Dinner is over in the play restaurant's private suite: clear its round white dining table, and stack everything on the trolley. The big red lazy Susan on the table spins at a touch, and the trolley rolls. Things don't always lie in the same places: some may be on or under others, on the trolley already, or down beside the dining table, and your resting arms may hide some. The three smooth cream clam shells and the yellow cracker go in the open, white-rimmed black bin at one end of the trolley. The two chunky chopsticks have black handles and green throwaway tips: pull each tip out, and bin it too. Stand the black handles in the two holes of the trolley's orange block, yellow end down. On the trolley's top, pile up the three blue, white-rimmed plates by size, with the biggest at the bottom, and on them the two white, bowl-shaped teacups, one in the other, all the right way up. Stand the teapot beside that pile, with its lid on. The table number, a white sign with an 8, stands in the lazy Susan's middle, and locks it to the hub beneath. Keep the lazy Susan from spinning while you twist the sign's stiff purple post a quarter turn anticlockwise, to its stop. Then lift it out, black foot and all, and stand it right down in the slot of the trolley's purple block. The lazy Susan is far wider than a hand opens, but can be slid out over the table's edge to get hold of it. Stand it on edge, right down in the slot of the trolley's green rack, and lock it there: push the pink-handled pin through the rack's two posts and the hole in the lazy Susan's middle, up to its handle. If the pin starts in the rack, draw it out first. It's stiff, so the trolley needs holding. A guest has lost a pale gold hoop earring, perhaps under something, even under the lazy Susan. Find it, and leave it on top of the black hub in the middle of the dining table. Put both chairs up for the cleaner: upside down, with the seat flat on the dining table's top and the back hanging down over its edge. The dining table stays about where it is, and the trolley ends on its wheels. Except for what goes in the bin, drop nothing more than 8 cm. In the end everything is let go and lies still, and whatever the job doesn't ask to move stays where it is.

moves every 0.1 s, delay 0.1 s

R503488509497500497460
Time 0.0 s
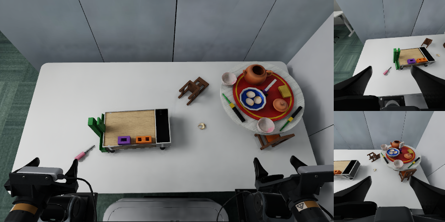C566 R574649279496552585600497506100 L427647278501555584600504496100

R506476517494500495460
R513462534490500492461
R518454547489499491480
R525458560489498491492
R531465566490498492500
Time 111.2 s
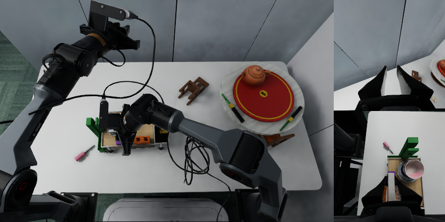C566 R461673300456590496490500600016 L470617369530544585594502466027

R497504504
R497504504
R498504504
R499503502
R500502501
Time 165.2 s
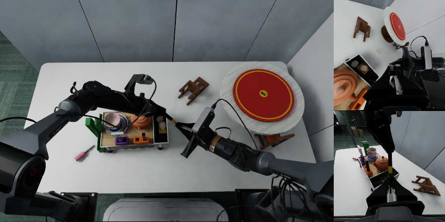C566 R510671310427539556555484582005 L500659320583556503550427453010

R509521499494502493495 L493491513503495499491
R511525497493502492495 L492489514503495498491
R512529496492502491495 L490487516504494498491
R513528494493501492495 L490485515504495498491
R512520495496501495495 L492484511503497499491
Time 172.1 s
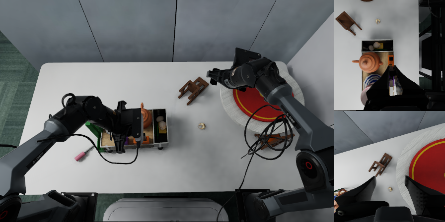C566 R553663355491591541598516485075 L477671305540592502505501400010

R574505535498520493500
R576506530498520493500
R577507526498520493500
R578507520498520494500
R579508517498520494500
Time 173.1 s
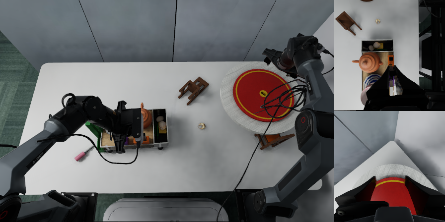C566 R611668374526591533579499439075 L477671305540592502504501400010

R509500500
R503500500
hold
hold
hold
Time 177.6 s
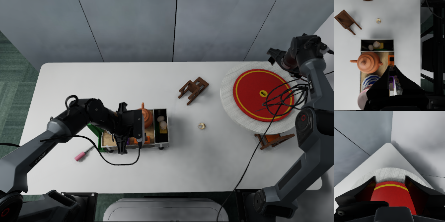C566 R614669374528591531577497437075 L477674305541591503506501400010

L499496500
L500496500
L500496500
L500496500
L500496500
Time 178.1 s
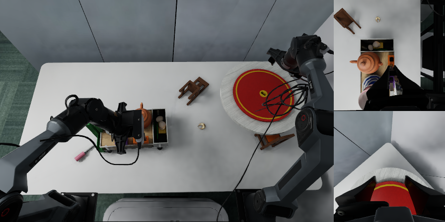C566 R614669374528591531577497437075 L477674305539592503505501400010

L501497500
L501499498
L501500496
L500500497
L500500498
L500500498
L500500498
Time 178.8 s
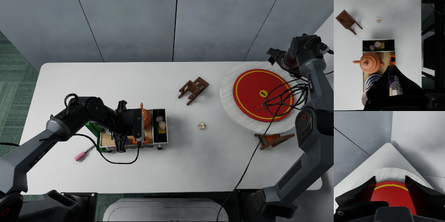C566 R614669374528591531577497437075 L477673306539592504504502400010

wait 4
L499500498
L498501498
L498501498
L498501498
L499501497
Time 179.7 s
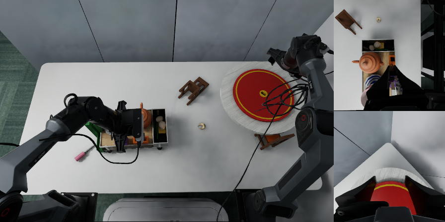C566 R614669374528591531577497437075 L477673306539592503505502400010

L499501497
L499501498
hold
hold
hold
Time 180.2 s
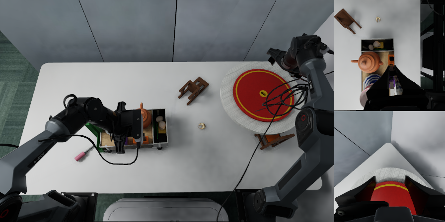C566 R614669374528591531577497437075 L476673305539592503505501400010

L501500500
L502500500
L502500500
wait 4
L501502500
L501503500
L501504500
L501506500
L501507501
L501509501
L501511501
L500510501
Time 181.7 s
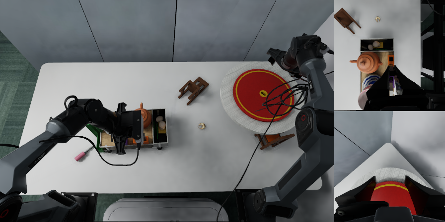C566 R614669374528591531577497437075 L476674305539592503505501400010

L500511501
L500511501
L500510501
L500510501
L500511501
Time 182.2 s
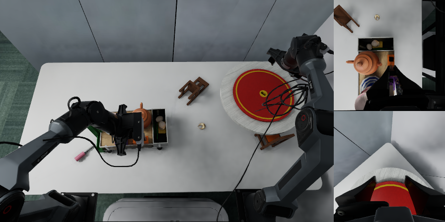C566 R614669374528591531577497437075 L476677305539592503505501400010

L500509501
L500507501
L500505501
L500504501
L500504501
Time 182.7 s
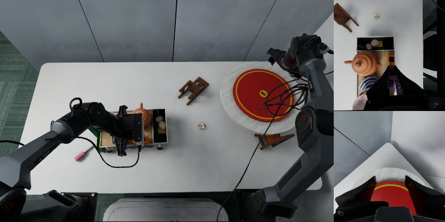C566 R614669374528591531577497437075 L476679305539592503505501400010

L500503501
L500503501
hold
hold
hold
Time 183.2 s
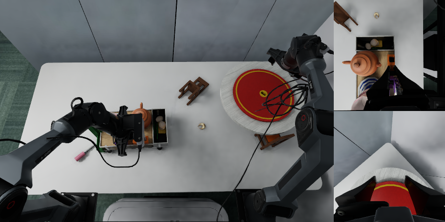C566 R614669374528591531577497437075 L476680305539592503505501400010

hold
hold
L500500500500500500514
L500499500500500500513
L500499500500500500510
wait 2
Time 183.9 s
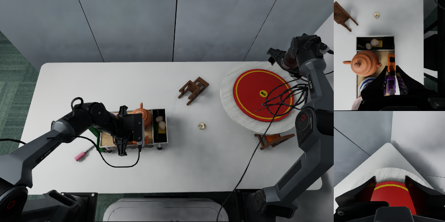C566 R614669374528591531577497437075 L476680305539592503505501400022

hold
L500492500
L500485500
L500475500
L500468499
L503466506504501500500
L507467513507502501500
L521473530516504501500
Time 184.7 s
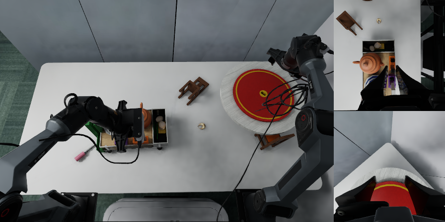C566 R614669374528591531577497437075 L478671307540592504504503400022

L533478545523506501500
L547486553529508499500
L557490558533509497500
L566498553534510494512
L571503547534511493512
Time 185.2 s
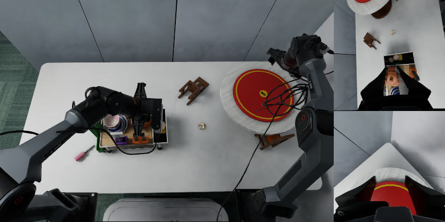C566 R614669374528591531577497437075 L494665323542586529494534406024

L575509536535513492507
L577510528536514491500
L577509515537515490500
L576508505537515489500
L572506490537515489500
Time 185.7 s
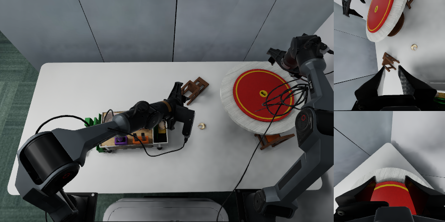C566 R614669374528591531577497437075 L525673335559562553483573434034

L567505479535515487500
L560503466535515485500
L555501457534515484500
L544498452530514485500
L534496452526512486500
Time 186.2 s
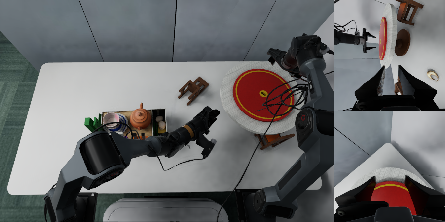C566 R614669374528591531577497437075 L550678324578524558488597477034

L522494460520510488500
L514493467516508490500
L507493479510505493500
L504493489505503495500
L502494495502502497500
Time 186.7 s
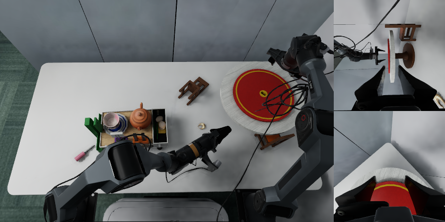C566 R614669374528591531577497437075 L558679310585501552498600501034

L501495496
L501496497
L501495497
L501496497
L500498498
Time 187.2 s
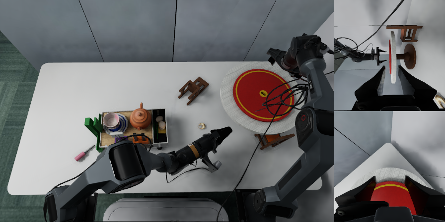C566 R614669374528591531577497437075 L558678310586499551500600502034

hold
hold
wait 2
R499507500499500502500
R499513500497500504500
R499519500495500505500
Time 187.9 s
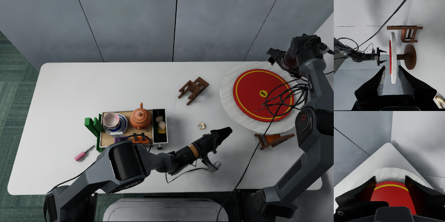C566 R614669374528591530577497437075 L558678309586499551500600502034

R498522500493499507500
R497520500493499506500
R496516499494499506500
R496511499496499504500
R496508500497499504500
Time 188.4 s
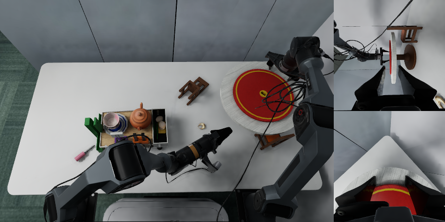C566 R615677374522595523577497436075 L558678309586499551500600502034

R496505500499499503500
R497503500
R494503498
R491504496
R490505494
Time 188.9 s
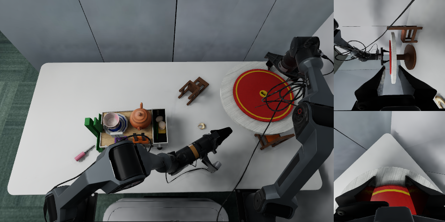C566 R615678374521595522577498436075 L558678309586499551500600502034

R489505493
R486506490
R484505487
R482506485
R482506484
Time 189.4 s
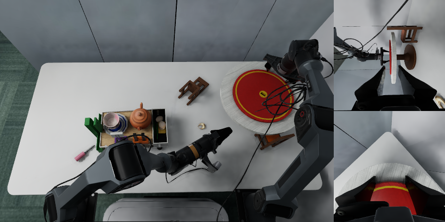C566 R612678372520595524577499436075 L558678309586499551500600502034

R481506483497499501500
R481506482497499501500
R481507481497499501500
R482508481497499501500
R481508481497499501500
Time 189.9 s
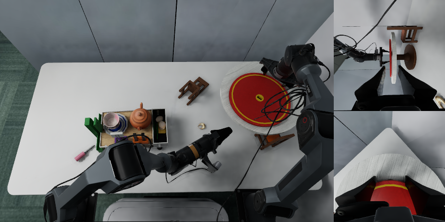C566 R608677367521595525577500437075 L558678309586499551500600502034

R481509481496499501500
R481510480496499502500
R480510480496500502500
R482510482496500502500
R484510484496500502500
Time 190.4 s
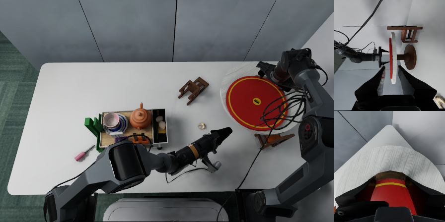C566 R604676363521594526578500437075 L558678309586499551500600502034

R486510486496500502500
R486510486496500502500
R488510488496500502500
R489511489496499502500
R490511490496499502500
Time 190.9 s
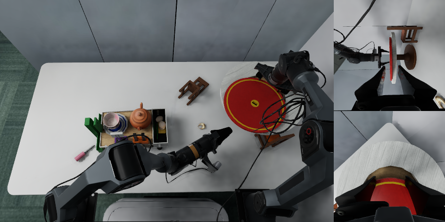C566 R602676361521594526577500437075 L558678309586499551500600502034

R491511491496499502500
R491511491496500502500
R491511491496500502500
R492510492496500501500
R492510492496500501500
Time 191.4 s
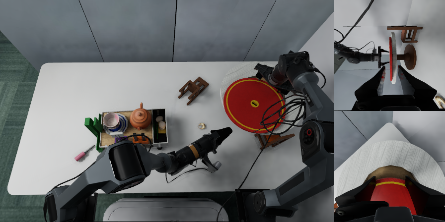C566 R601676360521594526578500437075 L558678309586499551500600502034

R493509493496500501500
R495509493496500501500
R496509493496500502500
R496509493496500502500
R498498494496500501500
R499487495496501502500
R501480499498501500500
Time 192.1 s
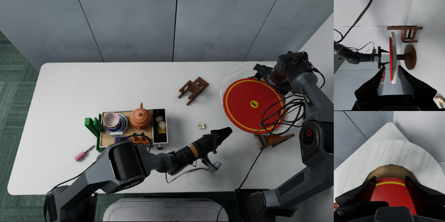C566 R601675360521594525578499437075 L558678309586499551500600502034

R504473506502500497500
R507477516508499494500
R510481523513499491500
R511484520512499492500
R509486516510499494500
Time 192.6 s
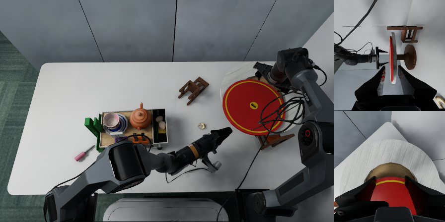C566 R600672360524594524577496437075 L558678309586499551500600502034

R507486512507499497500
R506486510506499498500
R506486509506499498500
R506486509506500498500
R505487508506500498500
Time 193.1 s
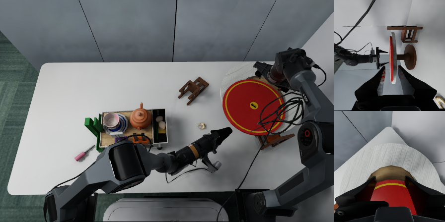C566 R601672361526593527578496437075 L558678309586499551500600502034

R505489506504500499500
R503492504
R502496502
hold
hold
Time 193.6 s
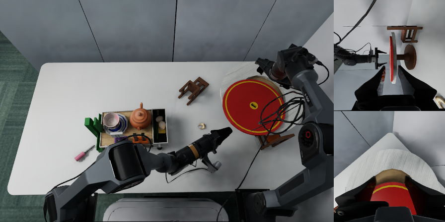C566 R602669363527591531578498437075 L558678309586499551500600502034

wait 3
R501506500498500501500
R503511499497500502500
R503518499494500504500
R501525499492500506500
R499525499492500506500
R499523498492500505500
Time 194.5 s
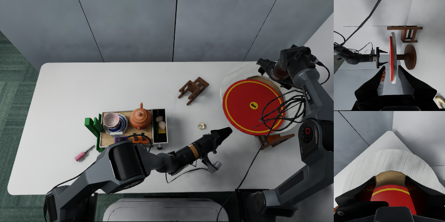C566 R603672364524593528578499437075 L558678309586499551500600502034

R499518497494500504500
R499514497495500503500
R498511497496501502500
R498509497497501502500
R495509496497500502500
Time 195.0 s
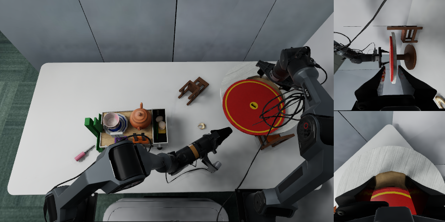C566 R604676364521595524578499437075 L558678309586499551500600502034

R494509494497500502500
R493510493497500501500
R493511492497500501500
R493510492
R493508493
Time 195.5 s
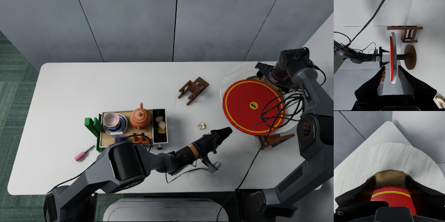C566 R603678362521595522578498437075 L558678309586499551500600502034

R492506493
R492505492
R492503492
R493503491
R493503490
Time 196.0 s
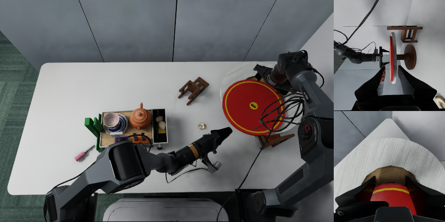C566 R602678360520595523578499437075 L558678309586499551500600502034

R493504490
R494505491
R495505493
R496506494
R496506495
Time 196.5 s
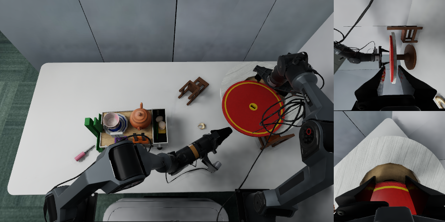C566 R601677359520595524578499437075 L558678309586499551500600502034

R496506495
R496506495
R497506495
R497505496
R498505496
R498504497
R499503498
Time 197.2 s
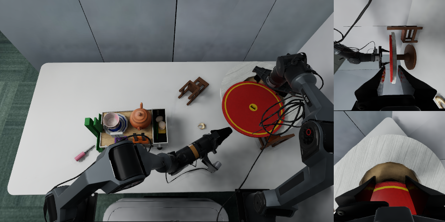C566 R600678358521595523578499437075 L558678309586499551500600502034

R499503498
R499503499
R499502499
R499502499
R499502499
R499502499
R499502499
R502485501 L510498507
R504468502 L519497513500499499500
R508453506503494500500 L525497517
R512442513509488499500 L524502517
R516437518514482496500 L519506515
R520434518517481495500 L515506514
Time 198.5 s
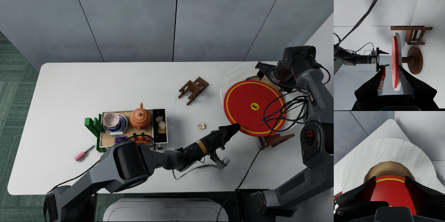C566 R600669358517596523582499443075 L566675312586496550503600502034

R520434515517480493470 L508506511
R519434514517481492470 L504506509
R519433512518481490482 L501506507
R519432511519482488500 L500506507
R515447508515488491500 L499506507
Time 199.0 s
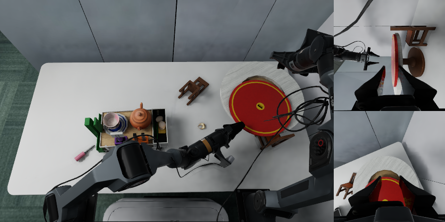C566 R605650361514590542595500467045 L569675313587497550503600502034

R511462508512494494500 L500506506
R509474506508498496500 L499506506
R508478506507499497500 L500504503
R508478506508500497500
R508478505507500498500
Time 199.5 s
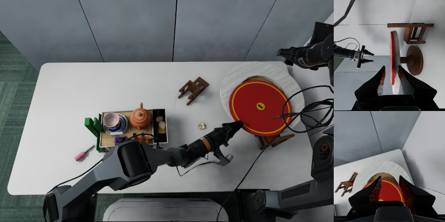C566 R606643362514587548597498475045 L569677315586499551501600502034

R506482504506500498500 L500498500500500499466
R504487503504500499500 L500499499500500500466
R502493501 L500499500500500500480
R501498501 L500499500500500499493
L500499499500500499493
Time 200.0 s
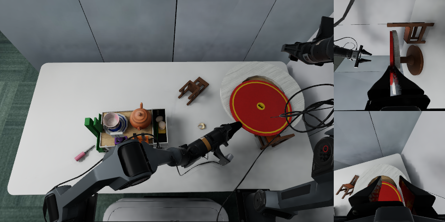C566 R608639363515584553597498476045 L569677316586499551500600502008

L500499500500500500493
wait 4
L500486499
L500474498
L499454499499501499493
L497436501
L488428515491499495493
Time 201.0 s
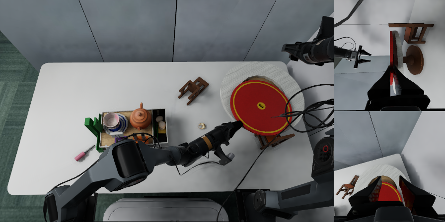C566 R608638363515583553597498475045 L569673315586504551496600499008

L478426529482497492493
L466433540474494491493
L458442544471492491493
L453447541471490491493
L449449536472488491493
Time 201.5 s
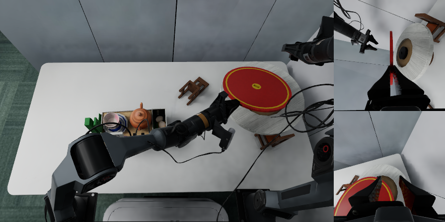C566 R608638363515583553597498475045 L558652328582516554503595468008

L445450532474486491493
L442452528475485491493
L439454524477484490493
L437456521478482490493
L434458518480480490493
